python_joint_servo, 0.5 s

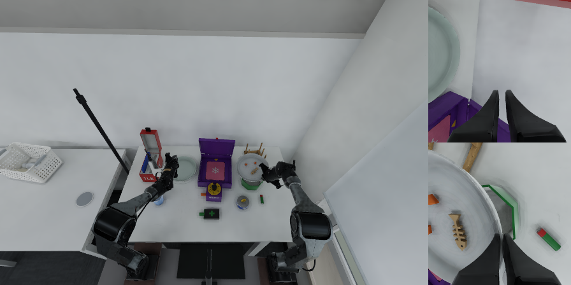R joints -3 94 -66 12 47 42, 373 -281 129, 35 12 -93, -73 -59 -35, 2. L joints -22 93 -49 -45 -25 -71, 454 198 184, 93 -3 -36, 36 22 91, 7. Camera -96 -5 934, 66 -1 -75, 1 -100 2
right.servo_j([-0.049, 1.646, -1.151, 0.216, 0.817, 0.725])
right.gripper.move(0.002)
left.servo_j([-0.377, 1.630, -0.856, -0.785, -0.434, -1.248])
left.gripper.move(0.007)

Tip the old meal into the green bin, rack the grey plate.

right.servo_j([-0.160, 1.633, -1.196, 0.141, 0.842, 0.682])
right.gripper.move(0.000)
left.gripper.move(0.006)
